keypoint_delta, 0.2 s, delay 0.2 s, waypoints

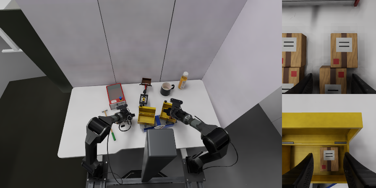R 230 946 462, 12 88 45, 96 2 -28, 40. L -123 1048 466, -11 94 33, 96 1 27, 50. Camera 1072, 0 84 55, 100 0 0

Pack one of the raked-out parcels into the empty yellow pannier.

R499500500506501499497500500 L500501500492498499512500505
